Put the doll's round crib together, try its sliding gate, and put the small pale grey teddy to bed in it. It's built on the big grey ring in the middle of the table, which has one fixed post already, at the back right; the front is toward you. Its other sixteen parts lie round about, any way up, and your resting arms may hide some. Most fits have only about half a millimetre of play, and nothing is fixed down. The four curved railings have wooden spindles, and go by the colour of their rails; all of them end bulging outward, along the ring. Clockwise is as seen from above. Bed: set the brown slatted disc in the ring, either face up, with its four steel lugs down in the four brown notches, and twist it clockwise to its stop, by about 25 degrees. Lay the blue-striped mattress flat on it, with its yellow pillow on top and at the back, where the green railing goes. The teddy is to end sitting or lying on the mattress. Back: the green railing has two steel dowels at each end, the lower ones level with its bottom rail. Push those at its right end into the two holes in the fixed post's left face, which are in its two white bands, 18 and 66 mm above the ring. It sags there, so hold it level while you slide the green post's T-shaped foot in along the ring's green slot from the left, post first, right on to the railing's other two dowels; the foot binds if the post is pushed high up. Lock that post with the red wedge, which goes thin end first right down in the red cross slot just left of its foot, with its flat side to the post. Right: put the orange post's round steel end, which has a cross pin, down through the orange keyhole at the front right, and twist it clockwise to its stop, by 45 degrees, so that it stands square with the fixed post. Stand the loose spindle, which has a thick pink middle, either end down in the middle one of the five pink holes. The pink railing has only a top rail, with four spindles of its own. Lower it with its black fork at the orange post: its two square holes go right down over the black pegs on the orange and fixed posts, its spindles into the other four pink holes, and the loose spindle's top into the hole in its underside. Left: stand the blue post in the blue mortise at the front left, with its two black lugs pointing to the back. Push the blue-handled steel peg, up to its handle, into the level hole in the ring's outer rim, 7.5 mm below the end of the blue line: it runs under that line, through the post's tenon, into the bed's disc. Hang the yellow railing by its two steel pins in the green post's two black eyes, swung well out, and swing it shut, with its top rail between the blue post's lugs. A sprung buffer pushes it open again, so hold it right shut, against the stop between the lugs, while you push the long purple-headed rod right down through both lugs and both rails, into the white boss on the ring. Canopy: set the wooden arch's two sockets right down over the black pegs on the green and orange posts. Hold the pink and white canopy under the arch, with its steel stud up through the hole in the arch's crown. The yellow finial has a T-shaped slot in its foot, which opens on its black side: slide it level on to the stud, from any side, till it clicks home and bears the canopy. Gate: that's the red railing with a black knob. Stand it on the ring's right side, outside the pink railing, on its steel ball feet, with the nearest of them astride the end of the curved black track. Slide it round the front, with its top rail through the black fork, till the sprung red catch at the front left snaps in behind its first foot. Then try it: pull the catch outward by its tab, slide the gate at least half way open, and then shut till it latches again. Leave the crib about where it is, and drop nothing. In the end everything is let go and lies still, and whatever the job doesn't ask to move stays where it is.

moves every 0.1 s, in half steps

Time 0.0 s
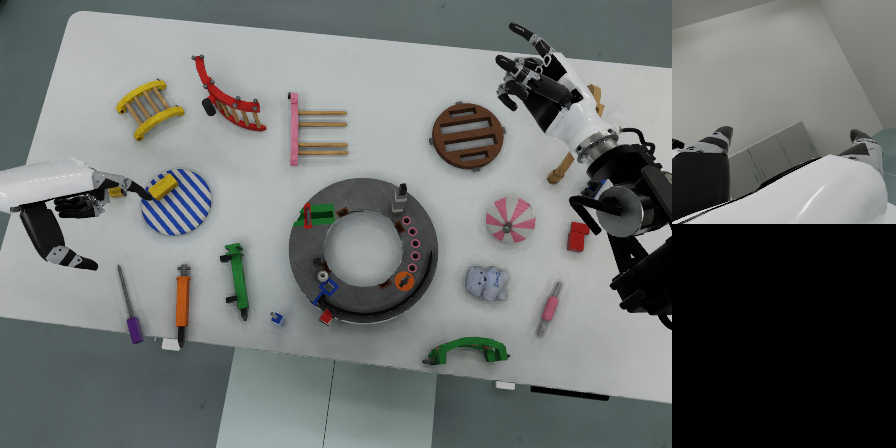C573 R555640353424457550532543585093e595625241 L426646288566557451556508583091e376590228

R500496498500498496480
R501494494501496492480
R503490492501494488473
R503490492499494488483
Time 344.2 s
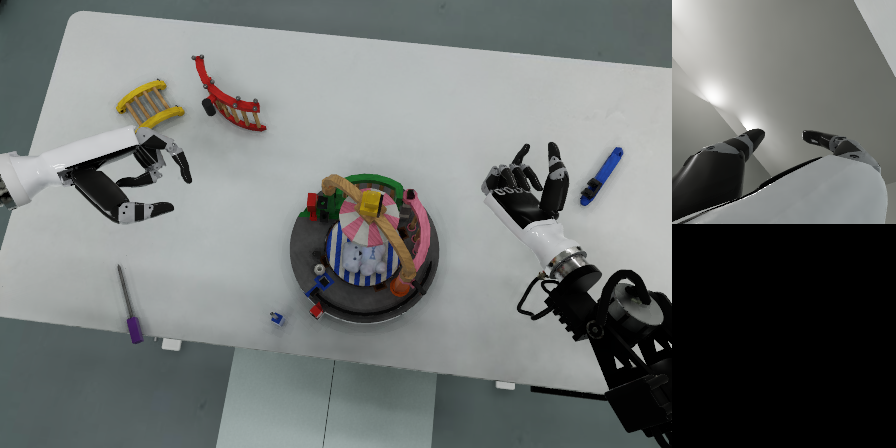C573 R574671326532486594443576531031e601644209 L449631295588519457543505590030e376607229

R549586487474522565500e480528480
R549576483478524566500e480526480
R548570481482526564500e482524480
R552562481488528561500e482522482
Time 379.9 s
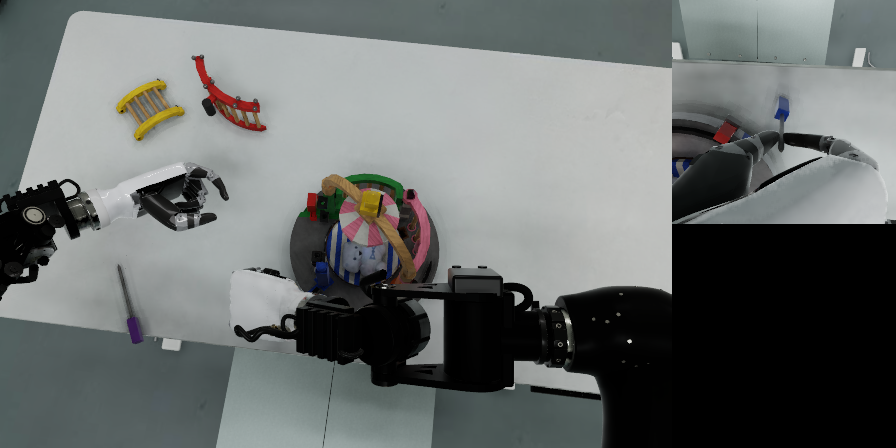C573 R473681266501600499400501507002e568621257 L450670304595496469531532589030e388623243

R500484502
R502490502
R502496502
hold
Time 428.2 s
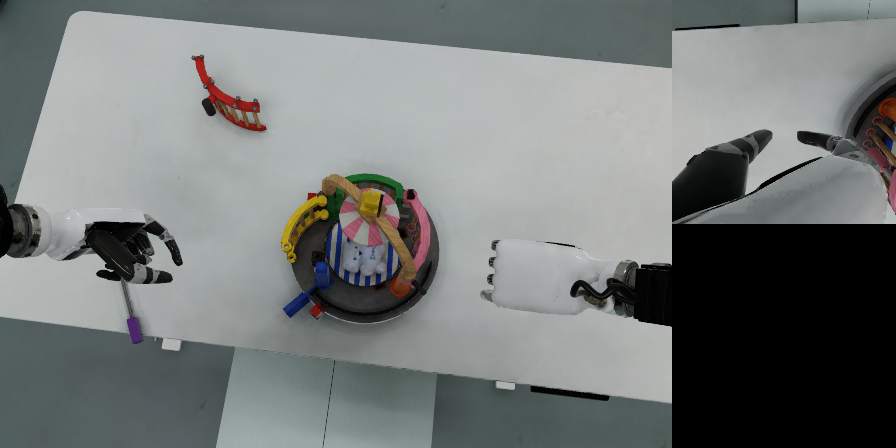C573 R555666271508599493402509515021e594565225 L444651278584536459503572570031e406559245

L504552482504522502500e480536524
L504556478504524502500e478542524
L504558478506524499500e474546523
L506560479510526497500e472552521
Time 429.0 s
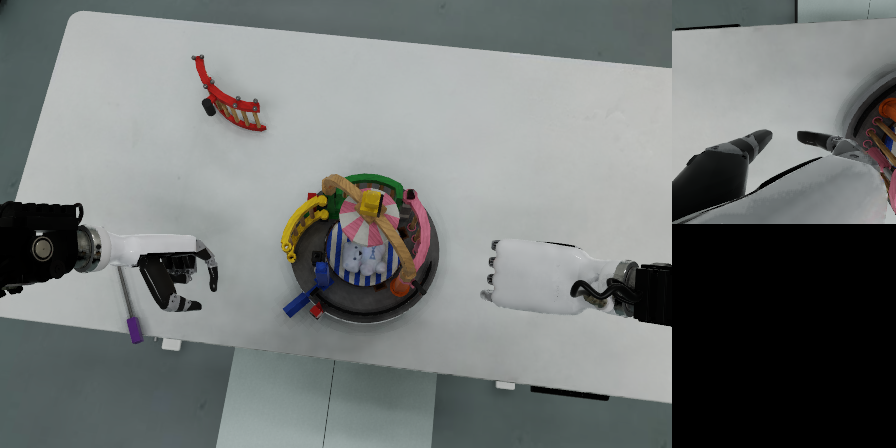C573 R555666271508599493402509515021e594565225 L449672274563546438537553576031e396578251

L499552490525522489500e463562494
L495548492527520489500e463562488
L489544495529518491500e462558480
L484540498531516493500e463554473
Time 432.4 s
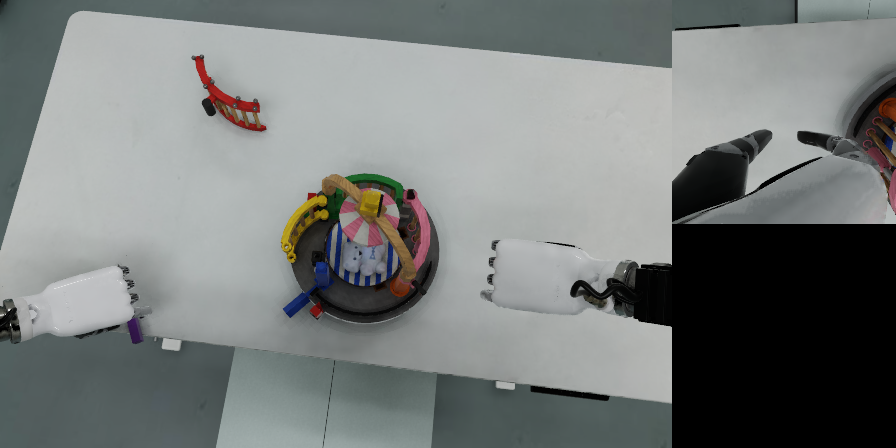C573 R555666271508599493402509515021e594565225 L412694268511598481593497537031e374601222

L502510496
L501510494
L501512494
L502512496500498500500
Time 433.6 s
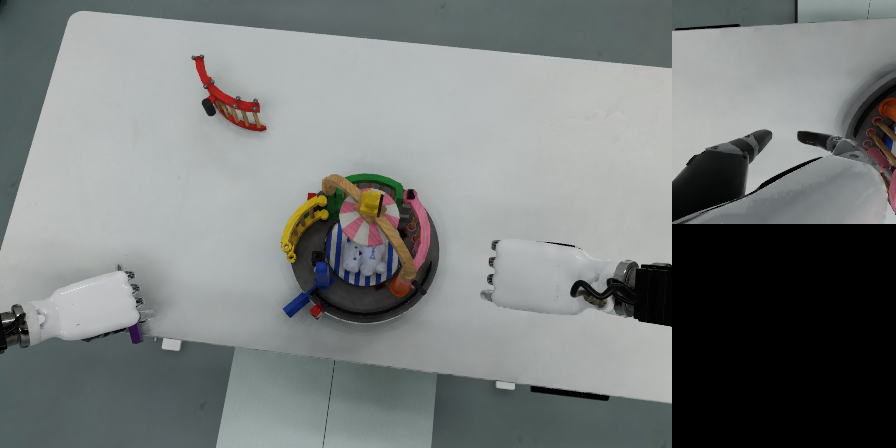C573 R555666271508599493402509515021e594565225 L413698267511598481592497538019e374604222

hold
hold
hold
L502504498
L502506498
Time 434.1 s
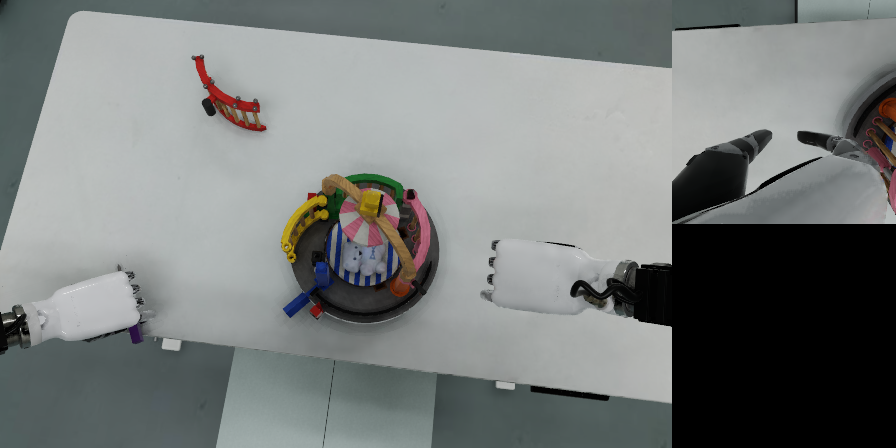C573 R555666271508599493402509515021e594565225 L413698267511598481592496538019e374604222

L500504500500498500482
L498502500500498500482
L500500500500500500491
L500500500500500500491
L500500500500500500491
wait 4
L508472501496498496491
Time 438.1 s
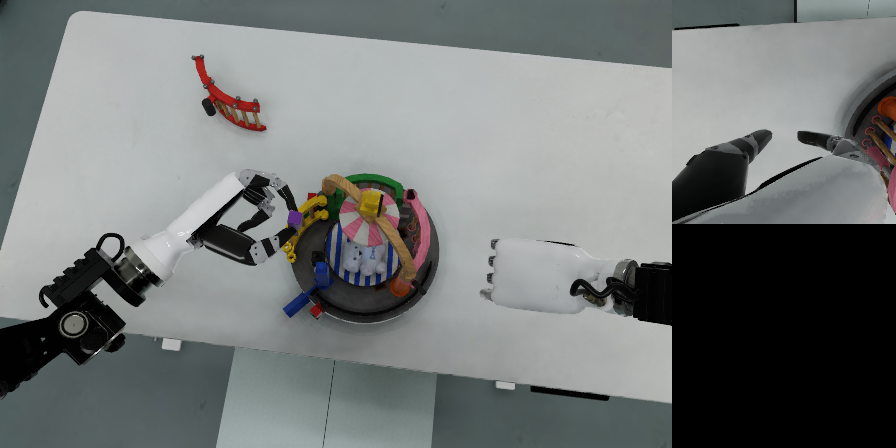C573 R554666272509599494402509515022e593565226 L482635287598493482517489598012e381621233

R473478529506500495500e492496505
R458466540510500497500e490494505
R442454548512500497500e489494507
R428444549512500497500e487494509
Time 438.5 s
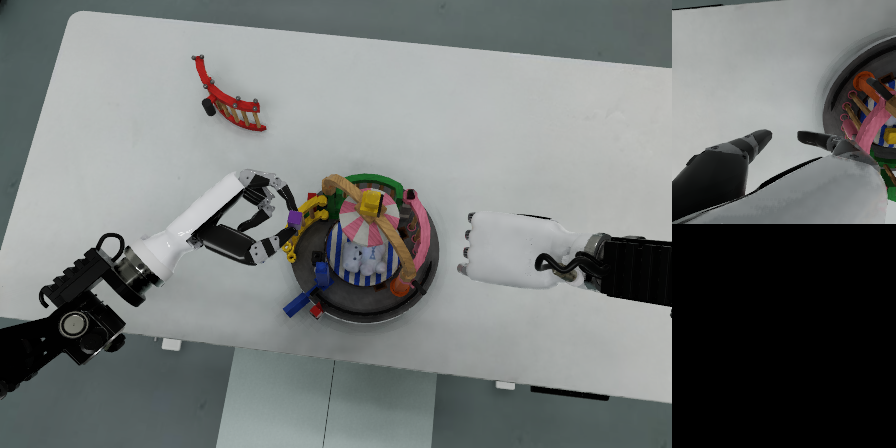C573 R545659280511599499402511517022e592564226 L482635287598493482517489598012e381621233

R416432546512498499500e485492510
R409424537512498499500e483492510
R404418522510498499500e483490508
R400416506508496501500e481490508
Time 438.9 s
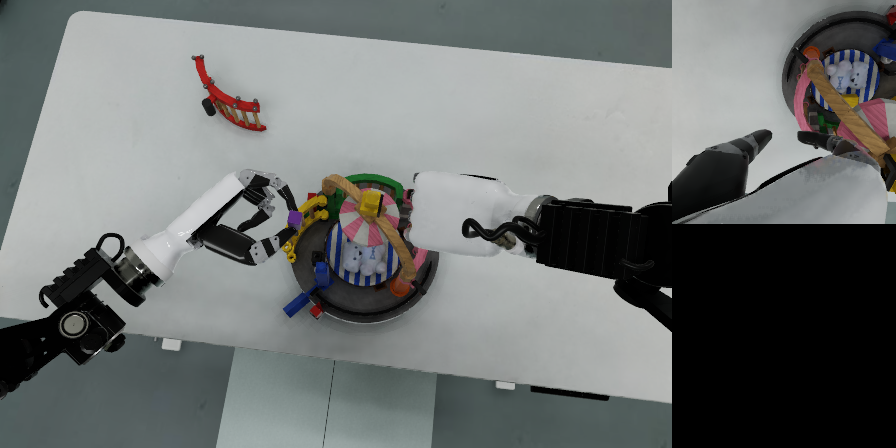C573 R527643286512599506402510517022e588562228 L482635287598493482517489598012e381621233

R403416491506496501500e481492508
R408420479506496501500e483492508
R414424466504494502500e482492506
R426432461502494502500e484492506
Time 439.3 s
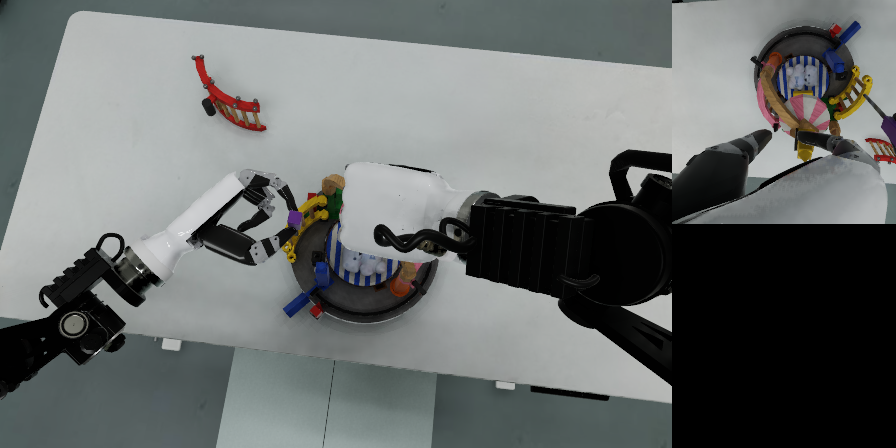C573 R509628281510599510402509515022e585561230 L482635287598493482517489598012e381621233

R440442458500494502500e486494505
R452454461e488496505
R465466467500496500500e490496503
R480480482e494498503
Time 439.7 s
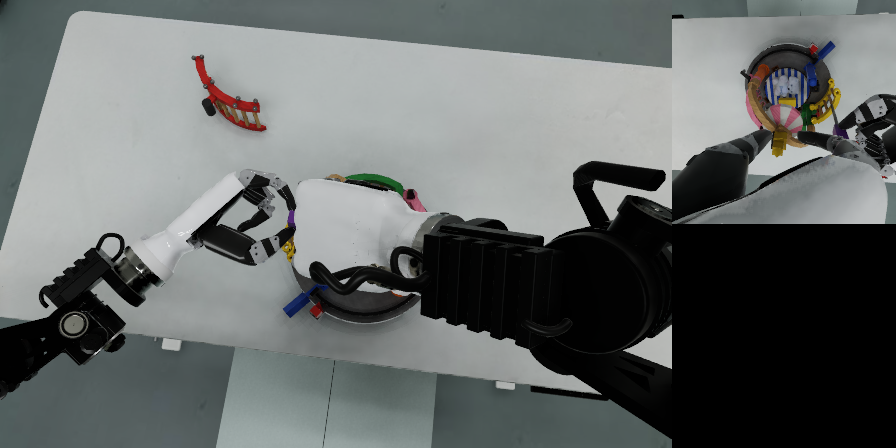C573 R501619274510599510401508512022e583560230 L482635287598493482517489598012e381621233

R491492493e498498500
hold
hold
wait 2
R496504504e501506508
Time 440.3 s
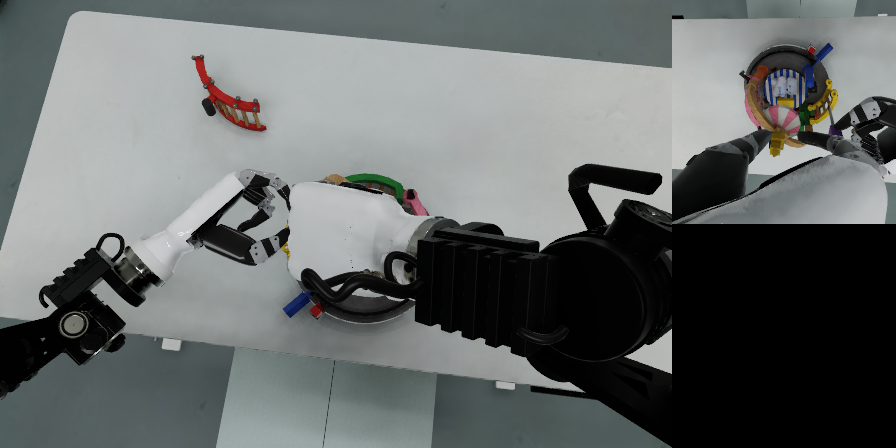C573 R500619273510599510401508512022e582560231 L482635287598493482517489598012e381621233

R485510512500498502500e499520526
R472520521499498506500e497538547
R461528528497500510500e496558563
R453530533496502517500e495574569
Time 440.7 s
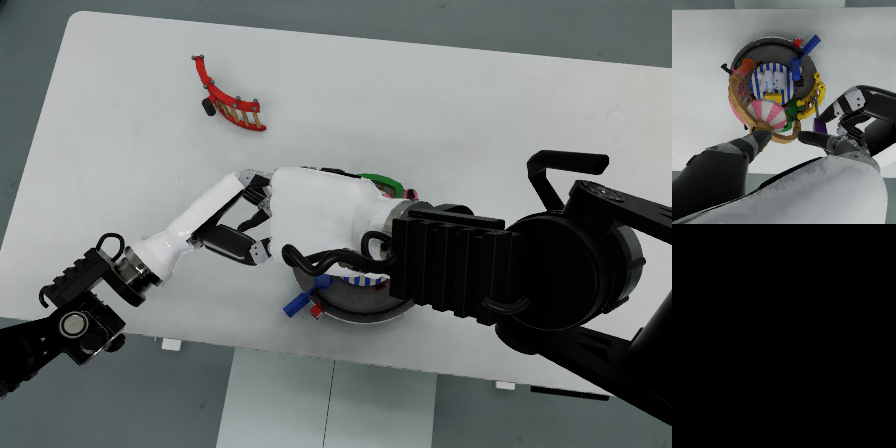C573 R495621278506599511401505512022e582566238 L482635287598493482517489598012e381621233

R453526535494504519500e494584565
R461522534494508519500e495584555
R469518527494508519500e496574541
R481514516495506513500e498550524
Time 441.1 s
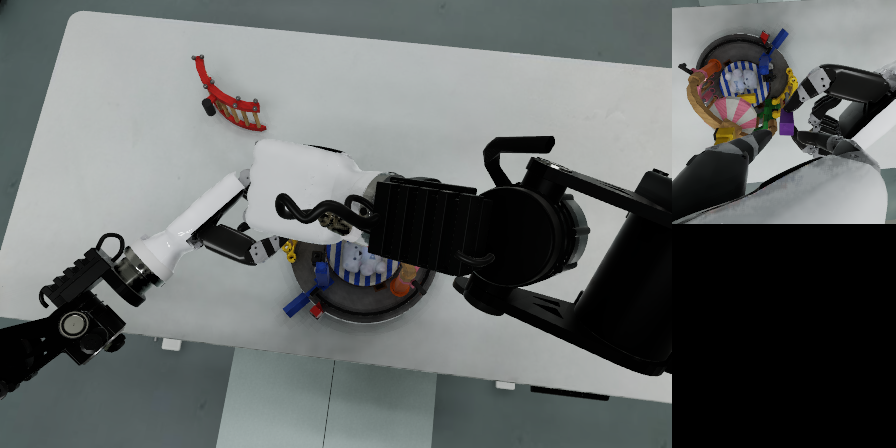C573 R487625285493599509402491517022e581582249 L482635287598493482517489598012e381621233

R493508507496502504500e499522510
hold
hold
hold
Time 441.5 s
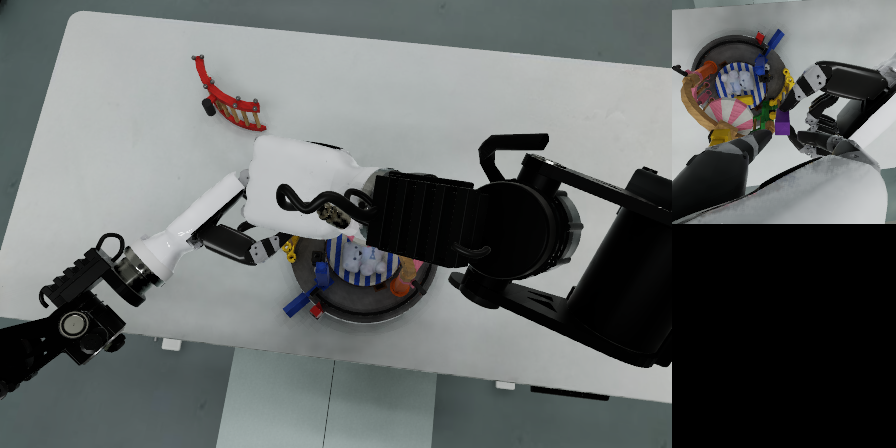C573 R486625286492599508402491518022e581585251 L482635287598493482517489598012e381621233

hold
R498510500500500500513
R498518500500500500513
R498520500500500500508
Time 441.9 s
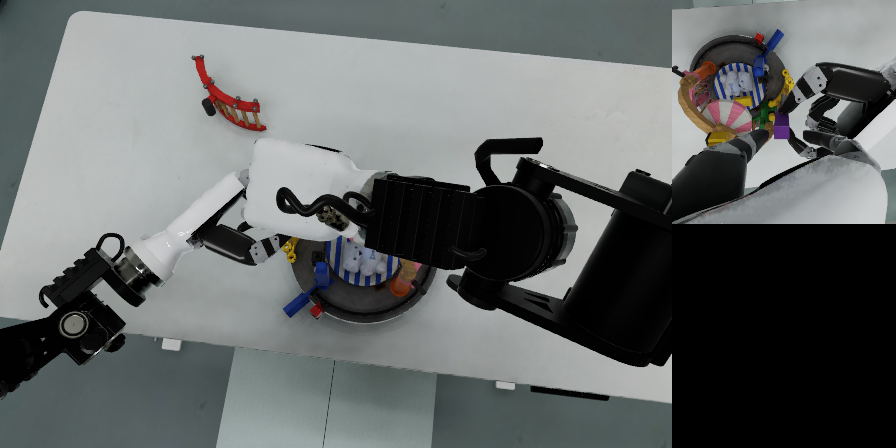C573 R486627286492599508402490518030e581586251 L482635287598493482517489598012e381621233

R500516500
R500514500
R500514502
R500516502
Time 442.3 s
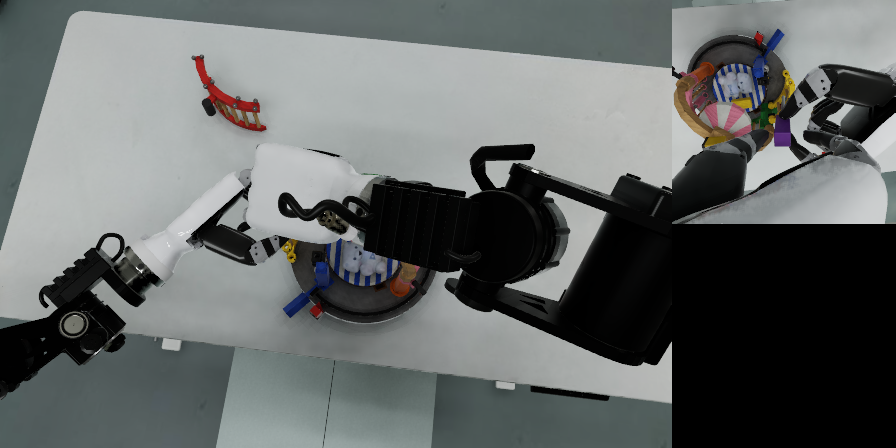C573 R486630286492599508402490518030e581587251 L482635287598493482517489598012e381621233

R498512500
R498510500
R500506500500500500466
R502504500500500500466
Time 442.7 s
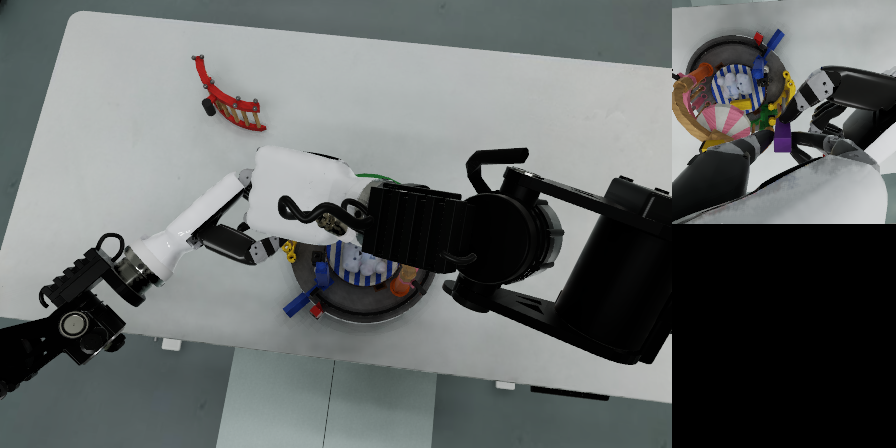C573 R486631286492599508402491518012e581588252 L482635287598493482517489598012e381621233

R500502500500500500490
R500502500500500500491
R500502500500500500491
R500502500500500500491
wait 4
L500500500500502500524
L500500500500502500524
L500500500500500500516
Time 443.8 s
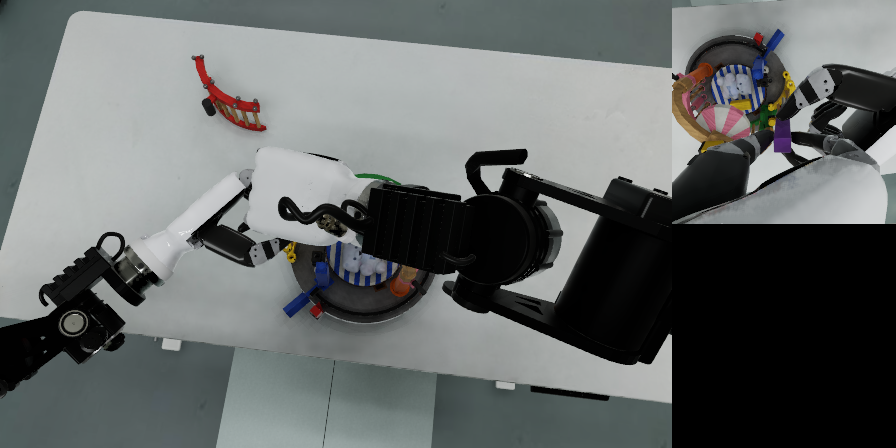C573 R486632286492599508402491517012e581588252 L482635286598493481518489598026e381621233

hold
hold
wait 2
L490502503
L482502504
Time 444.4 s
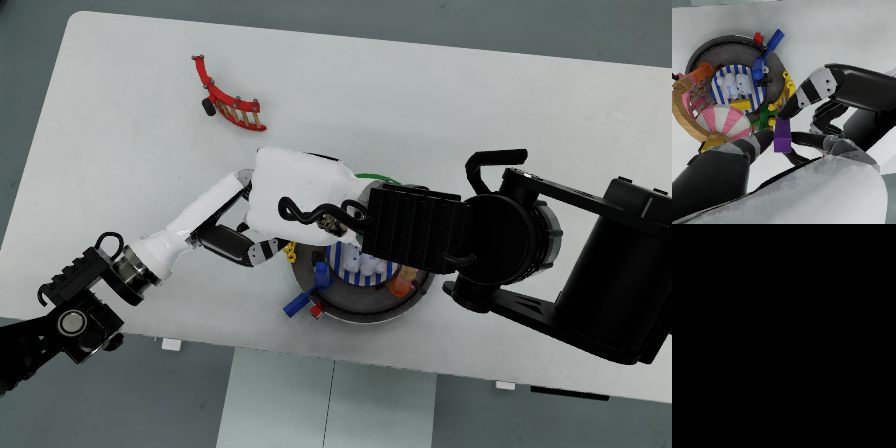C573 R486632286492599508402491517012e581588252 L482635286598493481518489598027e381620233

L477502506
L478504506
L484504506
L486504505503496508494
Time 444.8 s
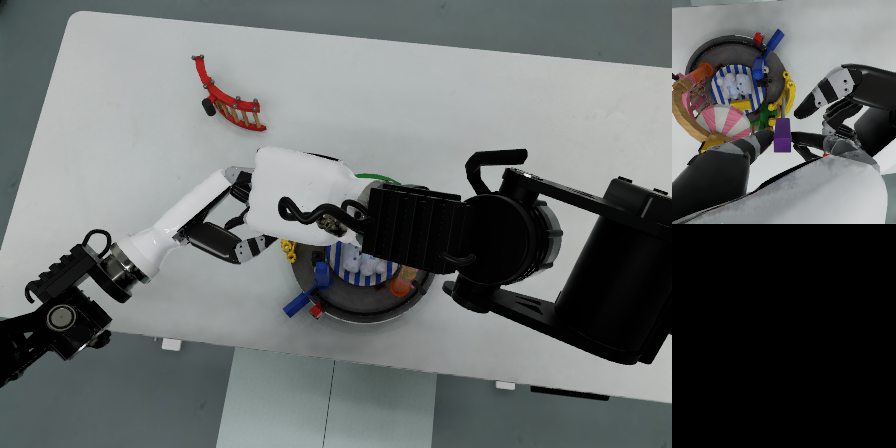C573 R486632286492599508402491517012e581588252 L478636288598494482517489598027e379618231

L487502507505492514494
L488500505506492516500
L490498505505494514500
L491498507506494516492
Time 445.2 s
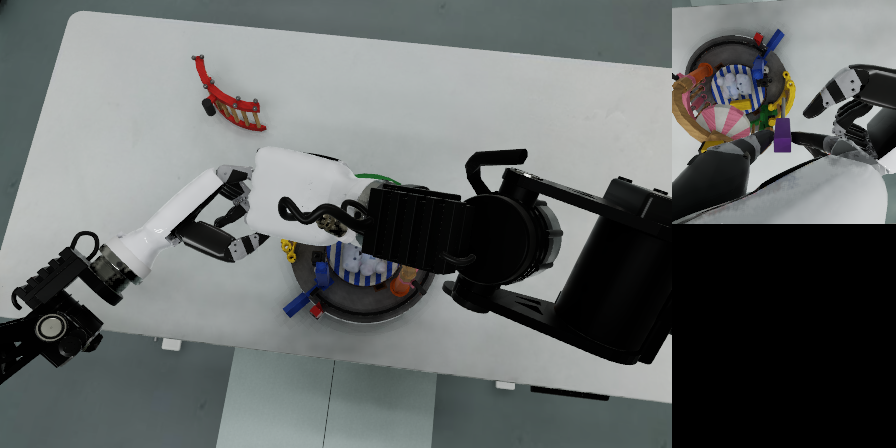C573 R486632286492599508402491517012e581588252 L476636289599504487513488598024e378615230

L493498507506492516492
L495496507508492515500
L496498504505494512500
L494496505505494512493
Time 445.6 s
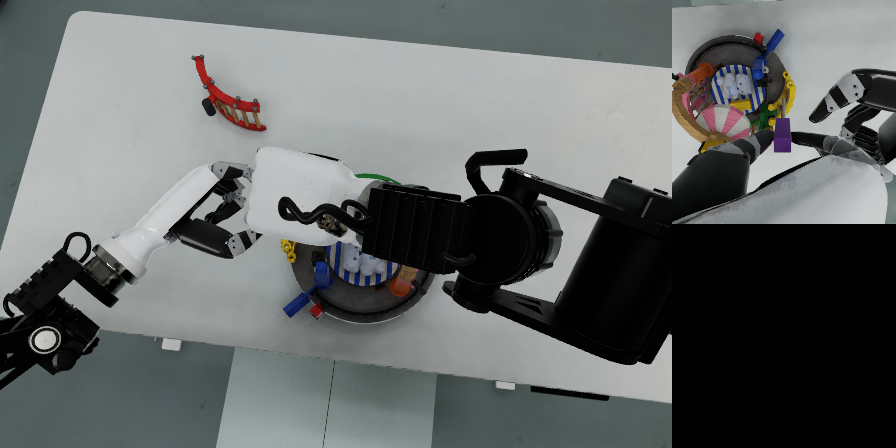C573 R486632286492599508402491517012e581588252 L475637290599515493509486599016e377612231

L494498505506494516493
L494498505506492516500
L496496504505494514500
L496496504505494514492
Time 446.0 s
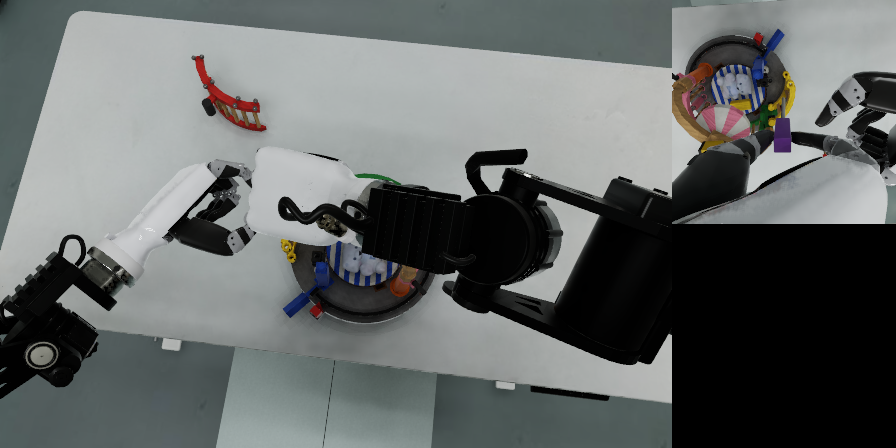C573 R486632286492599508402491517012e581588252 L474637291597526499506484599005e377609231

L495498507506492516492
L495498507506492516500
L496496504505494512500
L500494502505498506500
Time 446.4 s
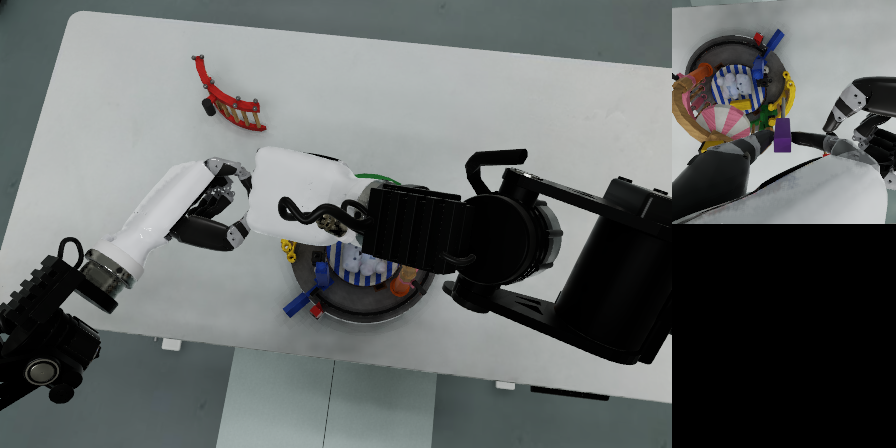C573 R486632286492599508402491517012e581588252 L473637292594535504502481598000e378608232

L502496500
hold
hold
hold
L501504506e502508502
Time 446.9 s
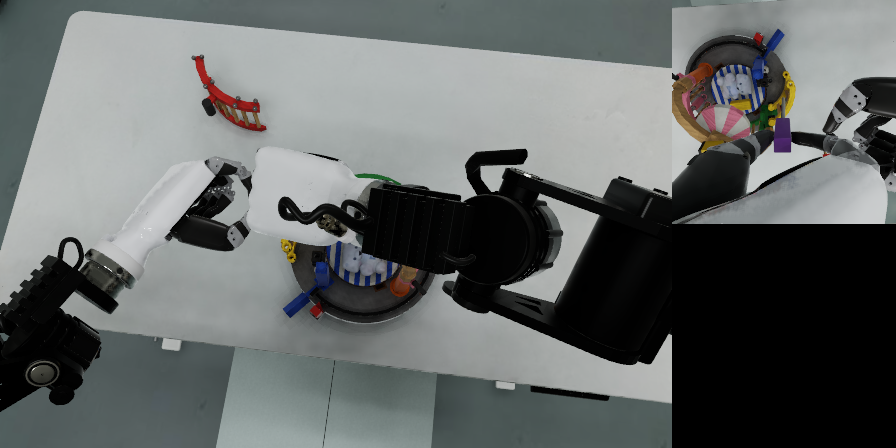C573 R486632286492599508402491517012e581588252 L473637292594535504503481598000e378609233

L500524524504498500500e507532505
L498558542506496497500e517564508
L499596548504494498500e526592503
L500632540502492502500e537610492
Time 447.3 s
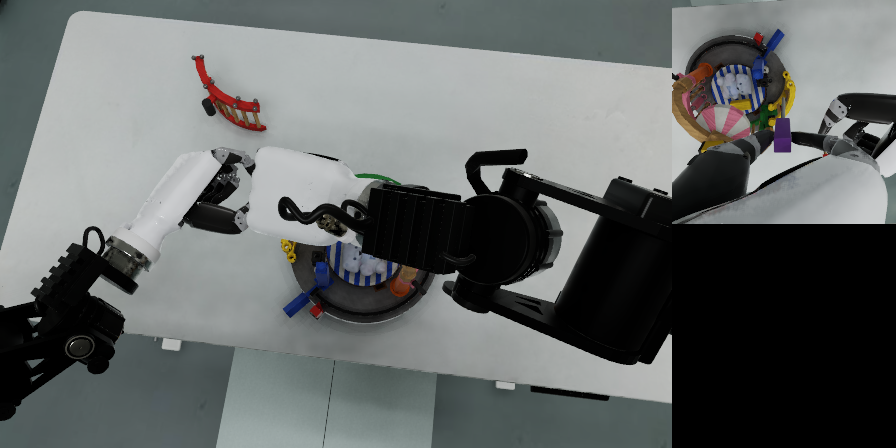C573 R486632286492599508402491517012e581588252 L472649300593535510500474596000e382621233

L504658520499492506500e546618479
L510670497493494507500e553614465
L514664477489496507500e552598459
L515638464489498507500e546574459
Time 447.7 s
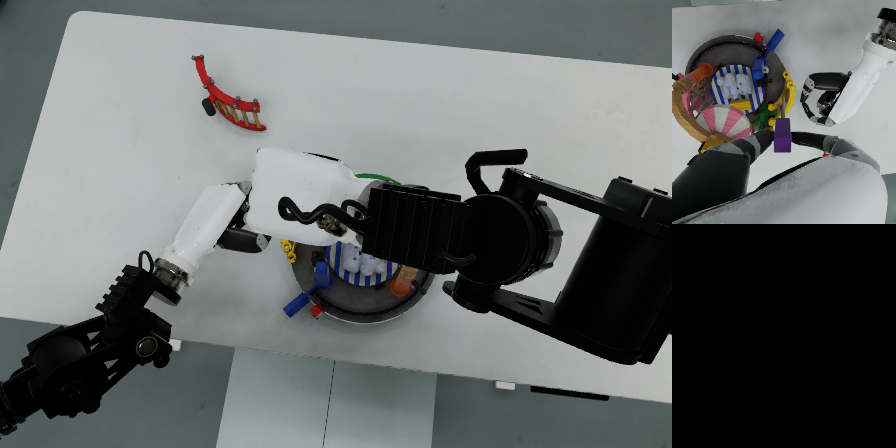C573 R486632286492599508402491517012e581588252 L473680300590542512499475597000e390640228

L513588469492500505500e531546471
L506540483e515520485
L502510496
hold
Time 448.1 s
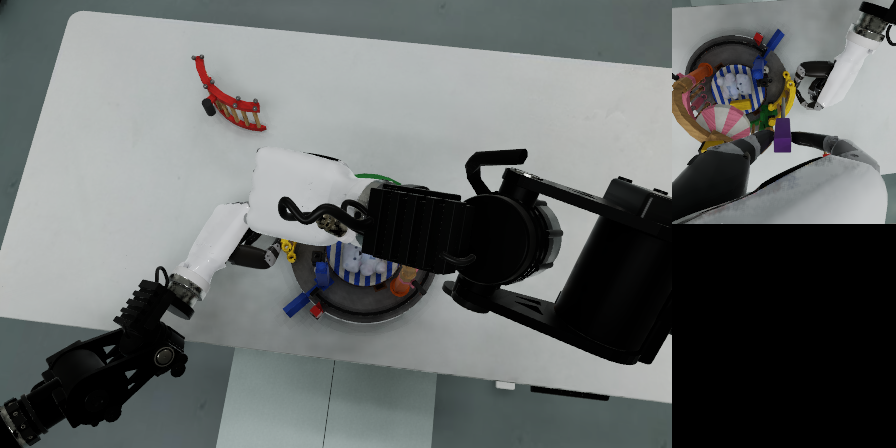C573 R486632286492599508402491517012e581588252 L475687298589544511499478597000e394645225

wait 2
L502502498
L506502495
L508502495
L510500495
L510500495
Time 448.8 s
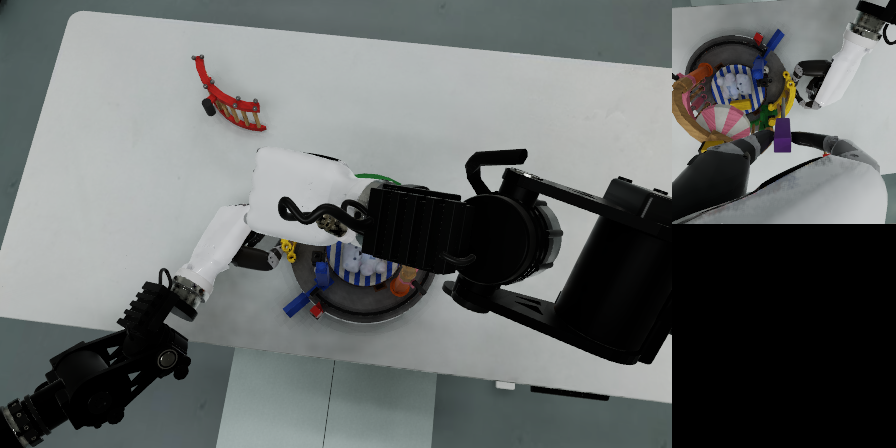C573 R486632286492599508402491518012e581588252 L476688297589544511499478597000e394646225

L510500495
L509500493
L509498491
L507500491e507510487
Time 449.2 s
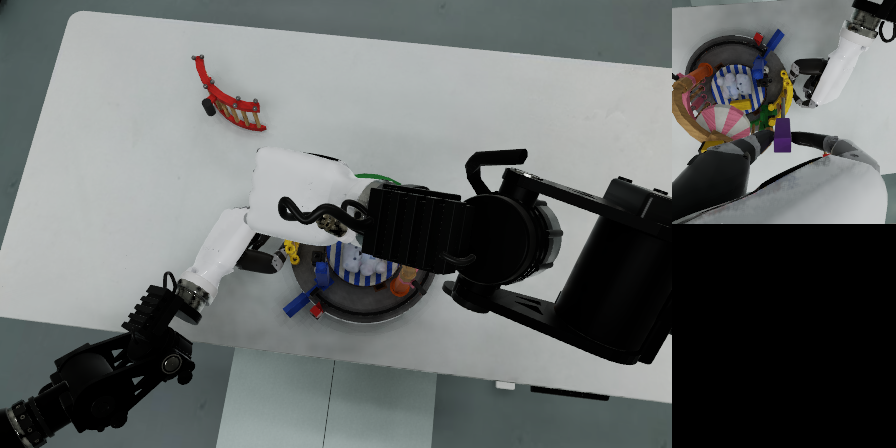C573 R486632286492599508402491518012e581588252 L477688296589544511499477597000e395647224

L507500491e507510485
L509502489
L507500491
L507500491
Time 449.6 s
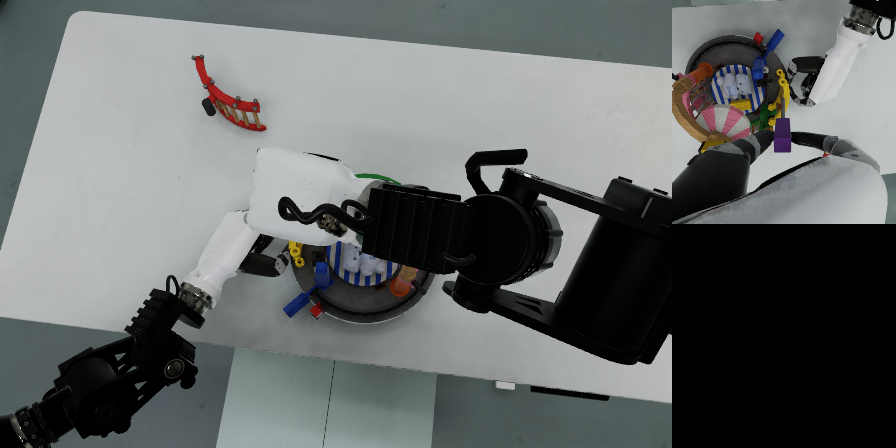C573 R486632286492599508402491518012e581588252 L478688294589544511499478597000e396648223

L509500491
L509500493
L507500493
L507500493
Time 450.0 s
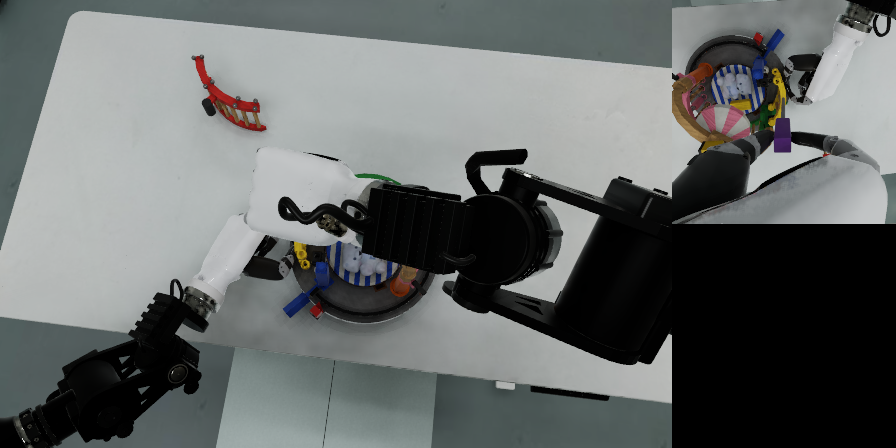C573 R486632286492599508402491518012e581588252 L480688293589544511499478597000e396649222

L507500493
L507500493
L509500493e507510489
L509500493e509510489
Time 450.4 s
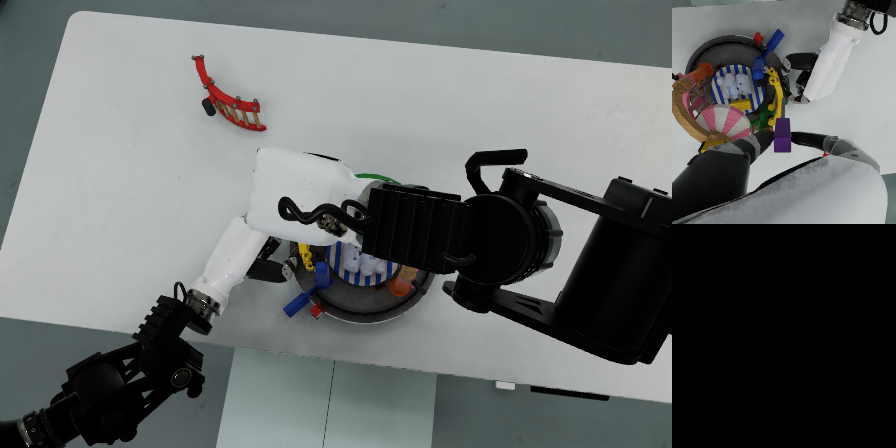C573 R486632286492599508402491518012e581588252 L481688292589544511499477597000e397649222

L509500493
L508500495
L510500495
L510500495
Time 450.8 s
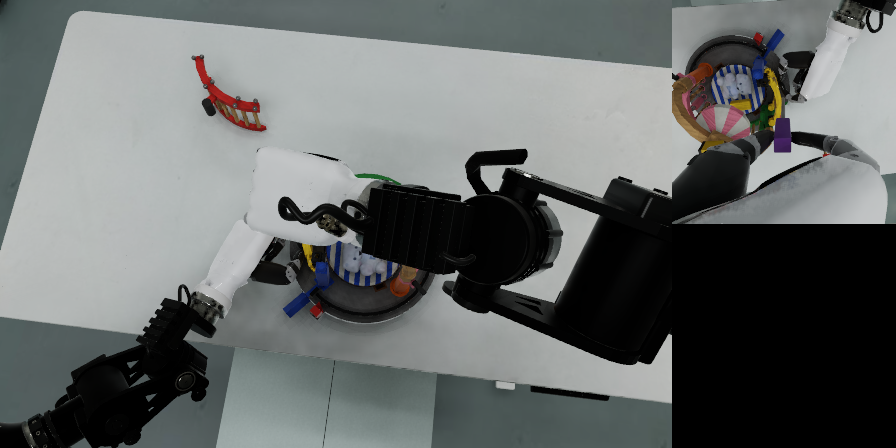C573 R486632286492599508402491518012e581588252 L482688291589544511499478597000e398650221

L512498495
L508498495
L506498497
hold
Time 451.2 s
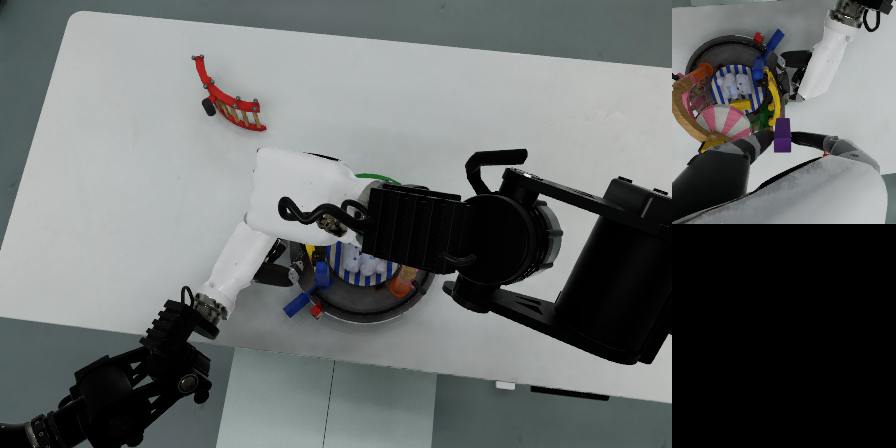C573 R486632286492599508402491518012e581588252 L483688291589544511499478598000e399651221

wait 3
R508504497494494497491
R516508494487488493491
R516508498485488491491
R514506499487490491491
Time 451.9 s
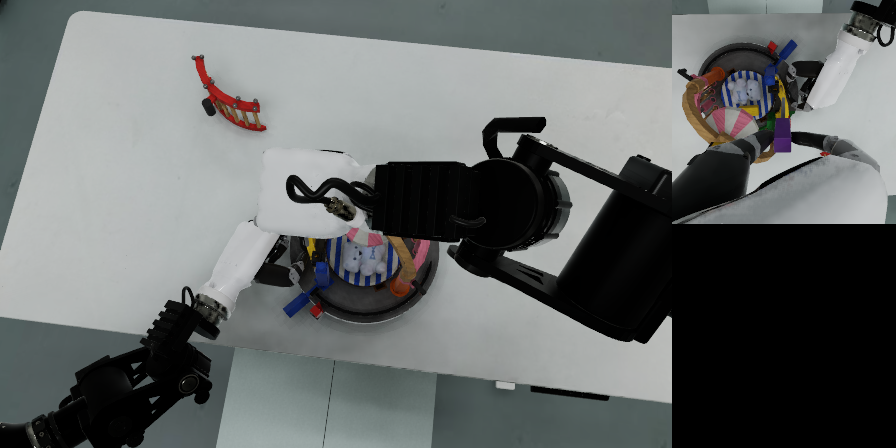C573 R489633285496600499401496511012e580586251 L484688291589544511499478598000e399651221

R510506497491492493491
R506508497496496496491
R502512498
R502516498498496498491
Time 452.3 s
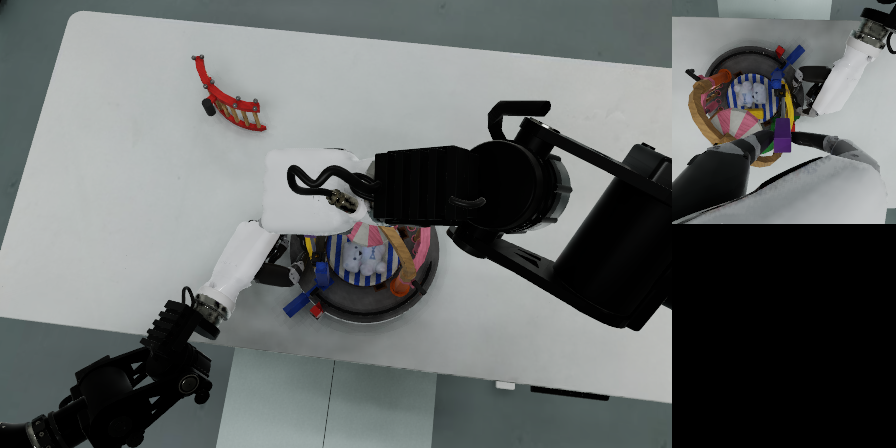C573 R490634285499600496400499508012e579585252 L484688291589544511499478598000e399651221

R500514498e496490498
R500506498e496488496
hold
hold
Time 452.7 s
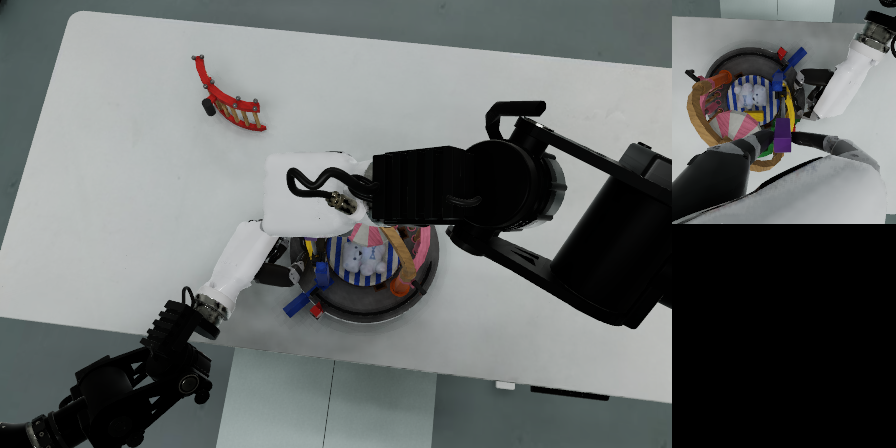C573 R490635285499600495400500507012e578584251 L484688291589544511499478598000e399651221

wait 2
R500504500
R500510500
R500512500
R502512498
R500512498
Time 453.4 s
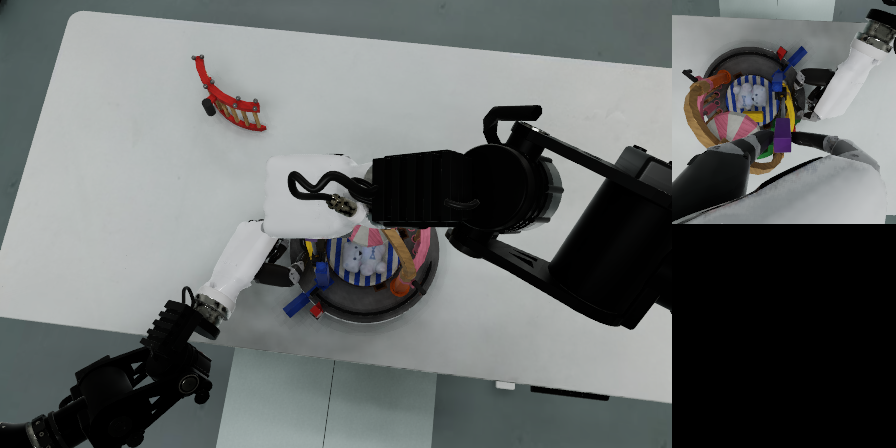C573 R490637285499600495400500507012e579585252 L484688291589544511499478598000e399651221

R500512498
R500514500e498492498
R500516500e498492498
R500512500
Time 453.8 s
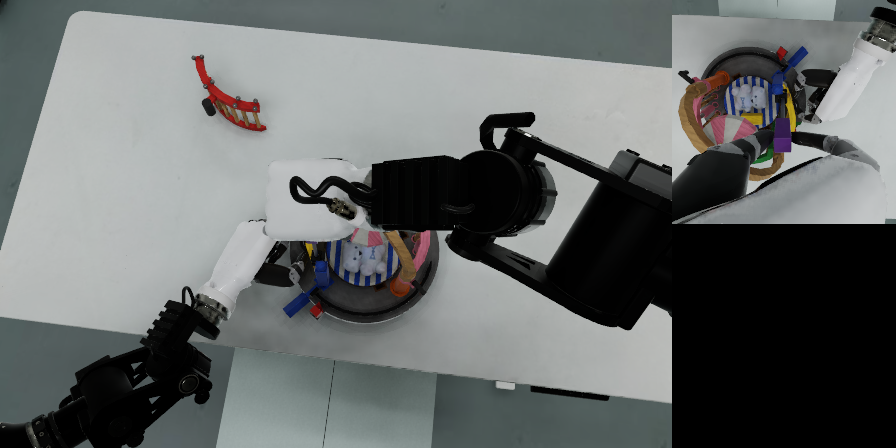C573 R490640285499600495400500507012e578585252 L484688291589544511499478598000e399651221

R500512498
R500514500
R500514500
R500514500
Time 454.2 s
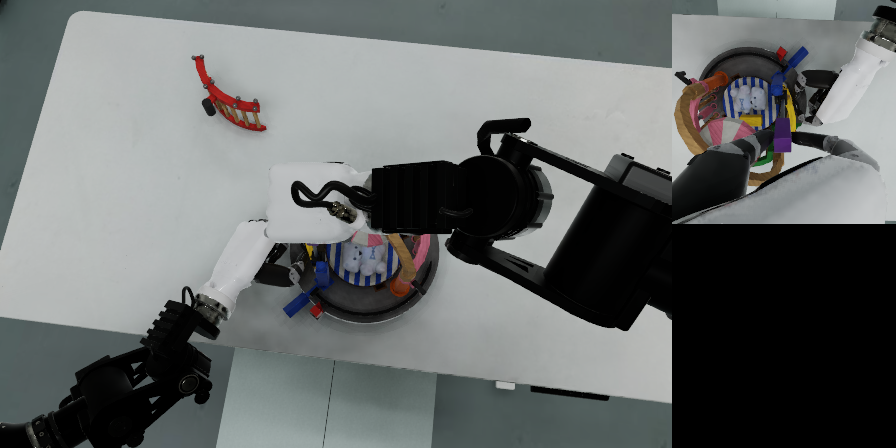C573 R490642285499600495400500507012e579586252 L484688291589544511499478598000e399651221

R500516500
R500516500
R500516500
R500516498e496496500
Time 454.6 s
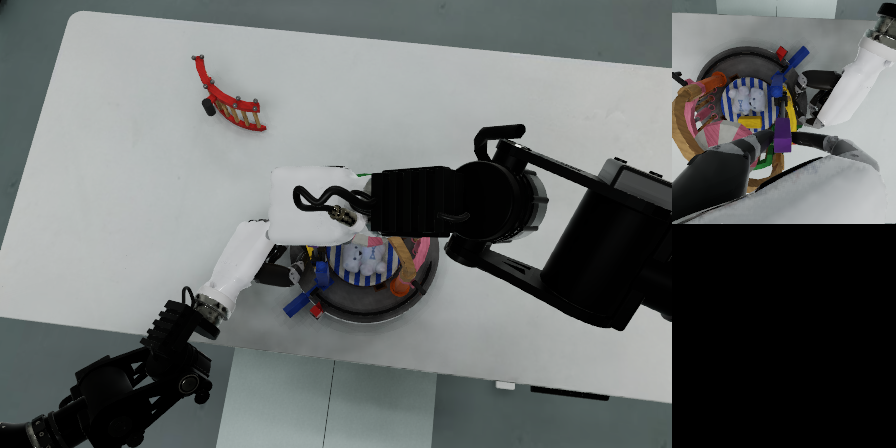C573 R490645285499600495400499507012e579587252 L484688291589544511499478598000e399651221

R500514498e496492500
R500512500
R500514500
R500514498
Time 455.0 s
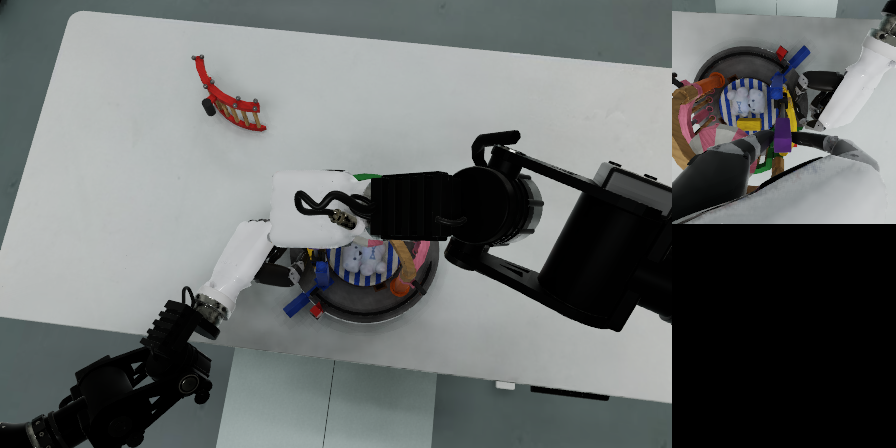C573 R490647285499600495400500507012e579586252 L484688291589544511499478598000e399651221

R500516498
R498516498
R498516500
R500514498
